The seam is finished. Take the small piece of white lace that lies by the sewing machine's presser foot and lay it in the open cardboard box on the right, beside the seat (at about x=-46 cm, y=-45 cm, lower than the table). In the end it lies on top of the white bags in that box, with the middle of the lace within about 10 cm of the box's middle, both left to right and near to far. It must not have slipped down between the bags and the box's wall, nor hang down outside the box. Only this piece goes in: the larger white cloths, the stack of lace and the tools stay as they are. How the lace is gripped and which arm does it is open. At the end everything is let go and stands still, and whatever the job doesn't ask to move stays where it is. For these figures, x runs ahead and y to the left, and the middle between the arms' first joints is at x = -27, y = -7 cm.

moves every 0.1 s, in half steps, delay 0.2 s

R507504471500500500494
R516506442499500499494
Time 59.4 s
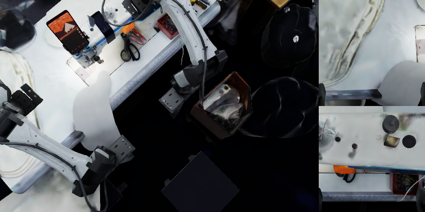C580 R485695372468588534571499570098 L392695286467588535574501568098

R522508424
R523506411497498500492
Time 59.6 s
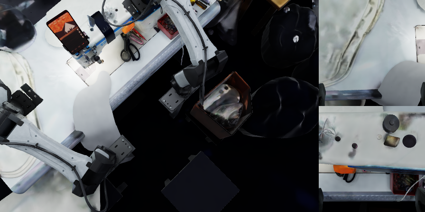C580 R485696370468589534571498571093 L392695286467588535574501568098

R521514407494498498492
R520522405491498495495
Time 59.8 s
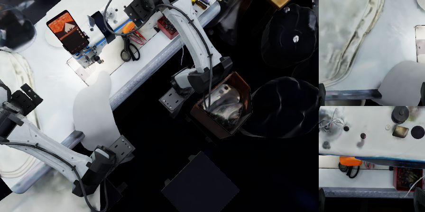C580 R486695363466587535569499572090 L392695286467588535574501568098

R517522430491500495500
R514524433490500494491
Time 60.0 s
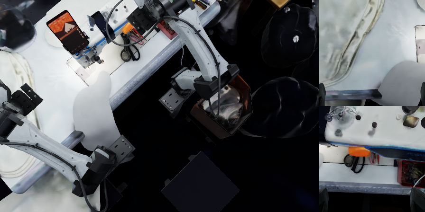C580 R486695355465588533567499575085 L392695286467588535574501568098

R507526429491498492492
R500530412490492491500
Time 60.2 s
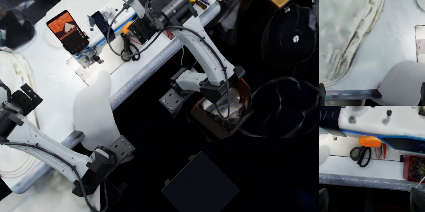C580 R487697349464588531565500576079 L392695286467588535574501568098

R507524434491498492500
R503526442491500492492
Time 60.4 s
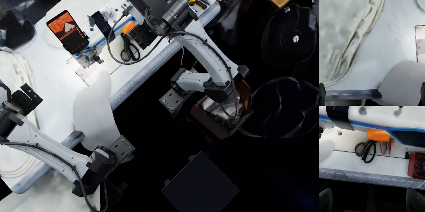C580 R485698342463589527560501580077 L392695286467588535574501568098

R495530442492496491492
R483536426492488491495
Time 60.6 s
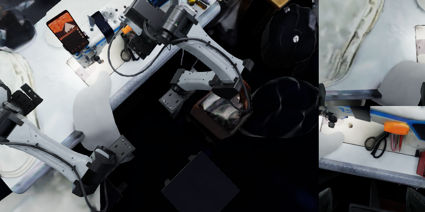C580 R484700336463590524557502582072 L392695286467588535574501568098

R491528447494494492500
R486528456495494493493
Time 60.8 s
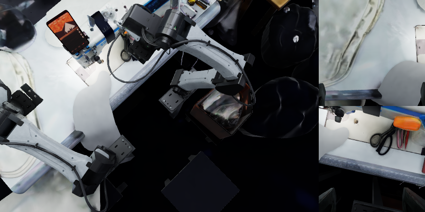C580 R482702329463591518549503587069 L392695286467588535574501568098

R475530456495492493493
R460536443495482493500
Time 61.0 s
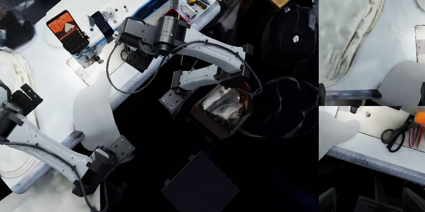C580 R481703327463591517548503587066 L392695286467588535574501568098

R468526461496488496500
R464528463497488497494
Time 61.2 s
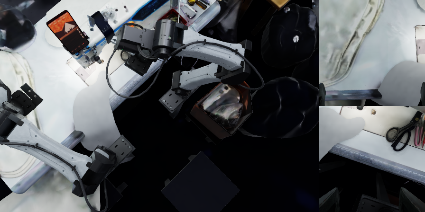C580 R479705321463592513542504591063 L392695286467588535574501568098

R459530456499484499494
R454534441497478500500
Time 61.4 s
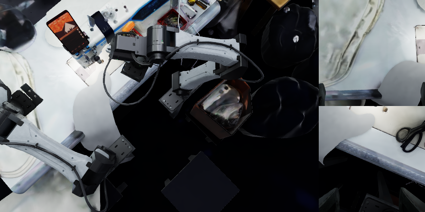C580 R475708318465593510537504593059 L392695286467588535574501568098

R462528456497484500500
R459530456499486499495
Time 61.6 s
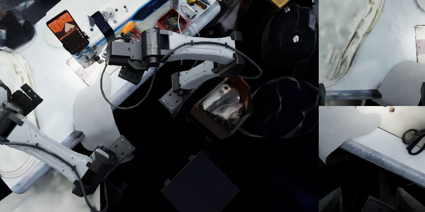C580 R472710314465593507531504595057 L392695286467588535574501568098

R456532450500482500495
R449540437500478497500
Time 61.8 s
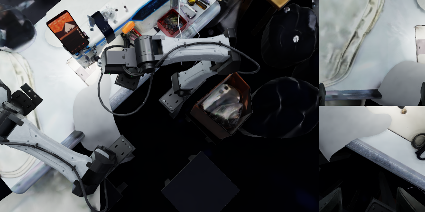C580 R469712311465593506527504596055 L392695286467588535574501568098

R462536453501484499500
R460534454503486500500
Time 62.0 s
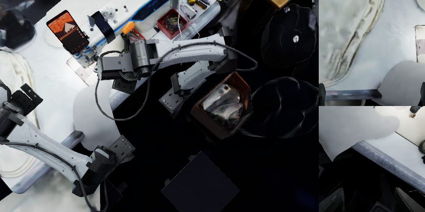C580 R466715305465594503520504598053 L392695286467588535574501568098

R460536451504484498500
R452544442507480498500
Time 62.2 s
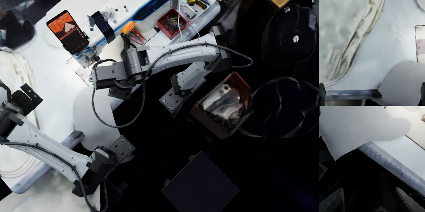C580 R463718302466594502515504599053 L392695286467588535574501568098

R462540458508486497500
R462540461510488498494
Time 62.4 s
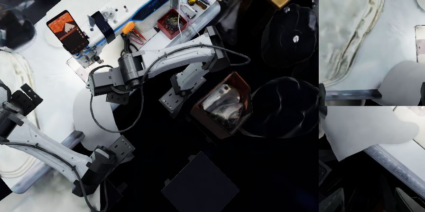C580 R459721297467594500510503599053 L392695286467588535574501568098

R461540460513486498494
R453548450514484496500
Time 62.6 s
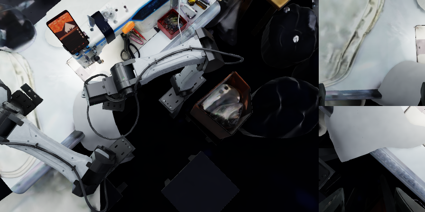C580 R456724293468595500506502600050 L392695286467588535574501568098

R462538461513486498500
R457534464513486501500
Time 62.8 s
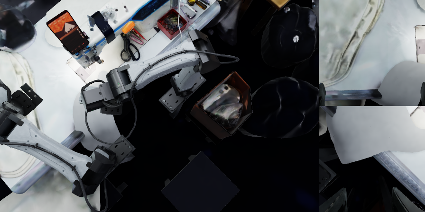C580 R454729289470596502501499600047 L392695286467588535574501568098

R454532465511486502500
R448544456513484501500
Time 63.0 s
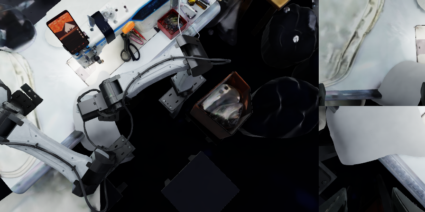C580 R450733285472596503497496600047 L392695286467588535574501568098

R460538467513486501500
R463544473511488499500
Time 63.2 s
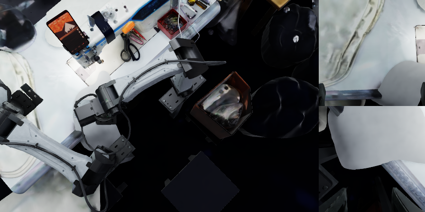C580 R447737282473596504493494600047 L392695286467588535574501568098

R462544477510488501500
R459550477510490501500
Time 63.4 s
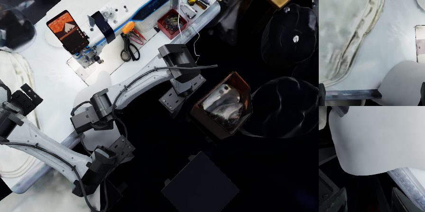C580 R446740280474596505491492599047 L392695286467588535574501568098

R463550478510490501500
R474530485507492504500
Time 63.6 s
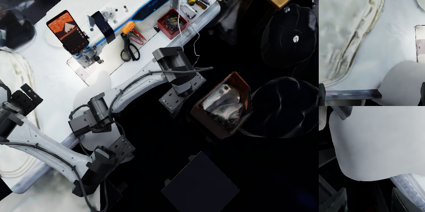C580 R442746278475597507489490599047 L392695286467588535574501568098

R478520491504494504500
R481518497504494504500
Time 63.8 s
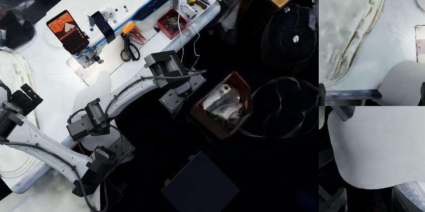C580 R441749277475597507487489599047 L392695286467588535574501568098

R484526500507496501500
R489532504507496498500
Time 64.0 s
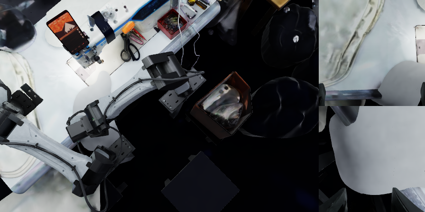C580 R439749276473596506487490599047 L392695286467588535574501568098

R493530505507498498500
R496528507507498498500
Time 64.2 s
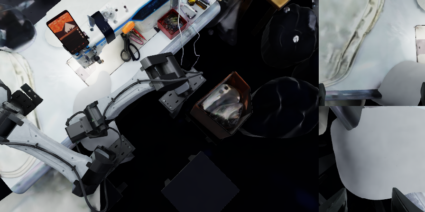C580 R438751275472596506486490598047 L392695286467588535574501568098

R498528509507498498500
R501532511507498495500
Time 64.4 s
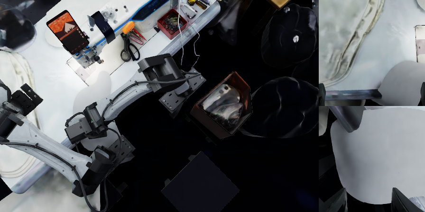C580 R437752275471596506486490598047 L392695286467588535574501568098

R502532510508498494500
R505526510508498494500
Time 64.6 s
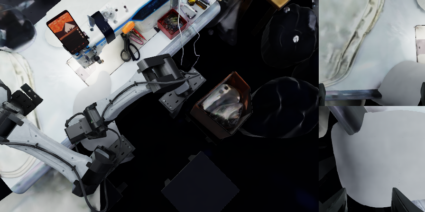C580 R436753274471596506485490598047 L392695286467588535574501568098

R508520509507498495500
R506516511507498495500
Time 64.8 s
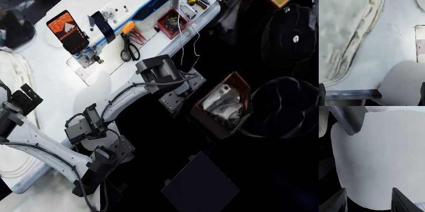C580 R436754274472596506485489598047 L392695286467588535574501568098

R508514512507498495500
R509514511507498495500
